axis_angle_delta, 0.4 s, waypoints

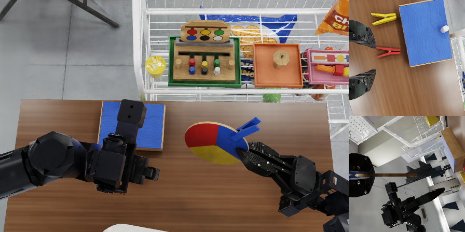R 342 -157 227, 41 88 24, -88 31 35, 6. L 318 65 121, 12 -12 -99, -26 -96 9, 45. Camera 148 -12 1070, 31 0 -95, -2 -100 0

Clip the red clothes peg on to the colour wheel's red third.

right position: 0.0 0.0 0.0; rotation: -0.07 0.27 -0.96 0.1; gripper: 0.0
left position: -0.8 1.7 -3.4; rotation: 0.72 0.26 0.65 7.9; gripper: 4.6
